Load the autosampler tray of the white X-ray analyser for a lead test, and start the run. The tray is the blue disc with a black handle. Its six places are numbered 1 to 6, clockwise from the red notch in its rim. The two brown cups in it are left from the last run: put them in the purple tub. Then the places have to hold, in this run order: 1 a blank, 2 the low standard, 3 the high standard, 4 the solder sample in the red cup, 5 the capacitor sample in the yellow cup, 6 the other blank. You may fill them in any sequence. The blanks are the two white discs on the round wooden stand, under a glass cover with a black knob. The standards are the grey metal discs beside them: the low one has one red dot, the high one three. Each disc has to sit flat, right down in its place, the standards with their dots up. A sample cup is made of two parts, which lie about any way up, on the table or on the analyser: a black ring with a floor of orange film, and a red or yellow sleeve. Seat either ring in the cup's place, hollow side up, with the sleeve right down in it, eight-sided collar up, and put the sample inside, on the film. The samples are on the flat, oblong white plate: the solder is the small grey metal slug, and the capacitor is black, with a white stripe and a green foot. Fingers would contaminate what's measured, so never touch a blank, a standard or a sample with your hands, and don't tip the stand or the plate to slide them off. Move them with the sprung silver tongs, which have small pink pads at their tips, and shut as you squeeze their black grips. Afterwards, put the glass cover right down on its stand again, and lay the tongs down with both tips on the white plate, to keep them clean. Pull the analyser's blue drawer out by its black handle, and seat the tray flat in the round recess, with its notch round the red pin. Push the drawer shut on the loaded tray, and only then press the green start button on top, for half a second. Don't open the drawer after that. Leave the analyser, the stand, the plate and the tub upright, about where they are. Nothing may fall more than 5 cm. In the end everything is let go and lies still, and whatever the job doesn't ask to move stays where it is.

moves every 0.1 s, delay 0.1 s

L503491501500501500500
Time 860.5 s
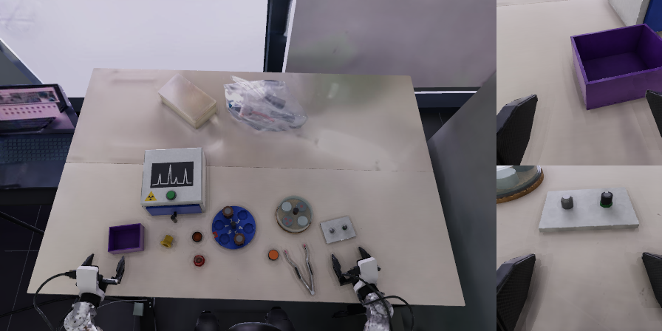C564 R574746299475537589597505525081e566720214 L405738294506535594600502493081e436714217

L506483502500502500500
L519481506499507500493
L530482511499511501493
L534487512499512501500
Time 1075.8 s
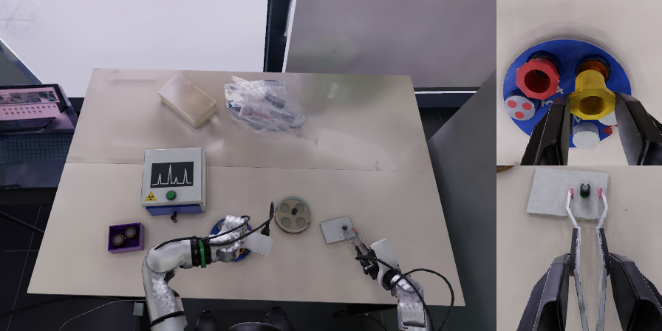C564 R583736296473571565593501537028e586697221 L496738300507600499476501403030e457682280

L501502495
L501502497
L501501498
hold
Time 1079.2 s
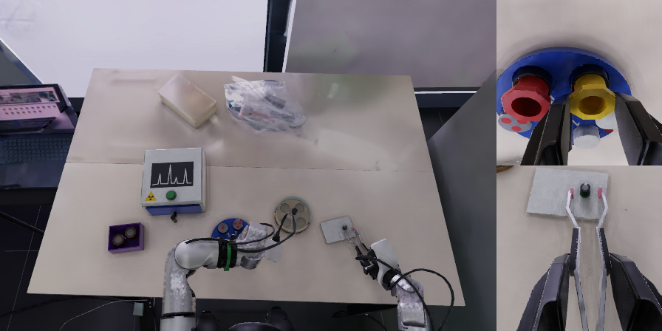C564 R583736296473571565593501537028e586697221 L498742298485599501475498403030e470681282

L497500502
L497500502
L498500502
L499499501
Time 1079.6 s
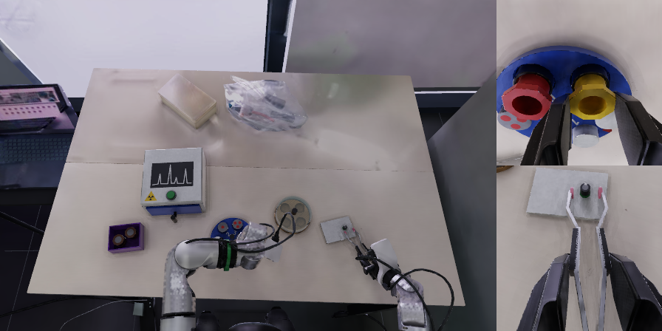C564 R583736296473571565593501537028e586697221 L498742298485599502475498403030e470681282

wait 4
R499504502
R498507505
R499507504
R499508503
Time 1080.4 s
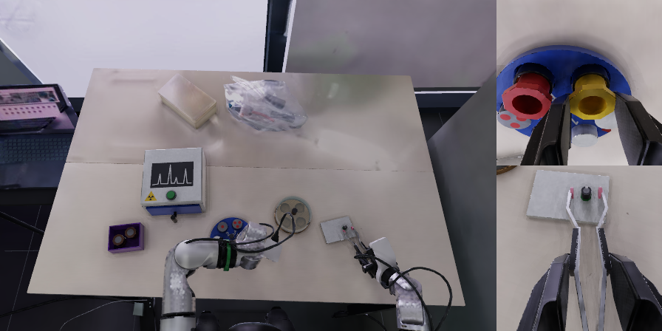C564 R582737297473571566593501537028e586697222 L497742299484599503475499403030e470681282

R499507503
R498507505
R499506503
R498506503
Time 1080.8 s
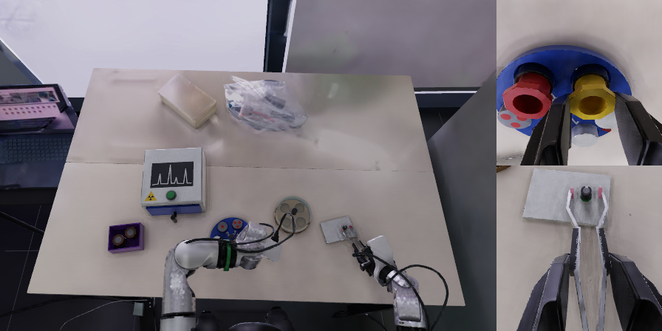C564 R581739298473571565593501537028e585698224 L497742299484599503475499403030e470681282

R498506504
R498505505
R499504503
R500503501
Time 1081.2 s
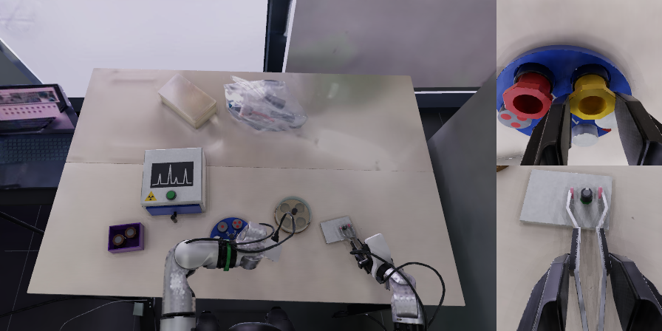C564 R581740300473571565593501537028e585699225 L498742299484599503475499403030e470681282

hold
hold
hold
hold
hold
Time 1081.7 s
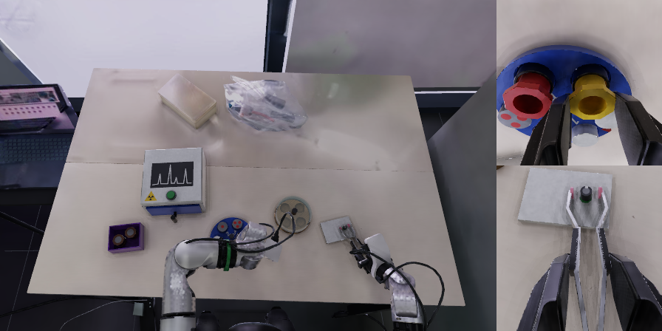C564 R581741300473571565593501537028e585700226 L498742299484599503475499403030e470681282

hold
R499500500500500500490 L500500500499499500514
L500500500499500500508
R499500500500500500488 L500501500500500500505
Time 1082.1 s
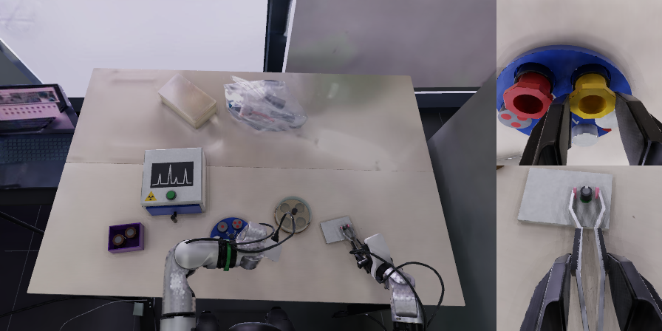C564 R581741300473571565593501537024e585700226 L497741299484599503475499403035e470681282

R499500500500500500490
R500500500500500500491
R500500500500500500491
R500491500 L500491499
R500483500502500501490 L501481499
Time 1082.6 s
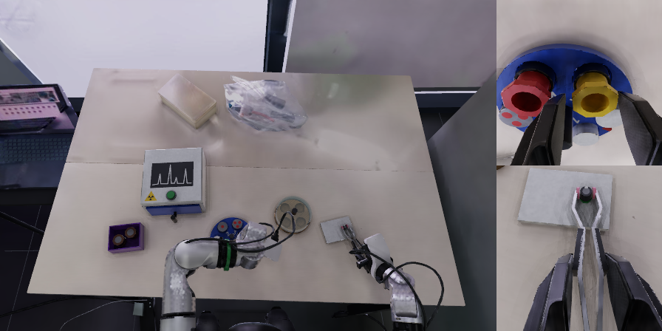C564 R581741300473571565593501537023e585700225 L497741299484599503475499403038e469680282

R499476500508500503490 L495471500501496495500
R498474501514500506490 L489468500502492490500
R483477501514494505490 L485475502504490487500
R469480501511488503490 L487484502505491486500
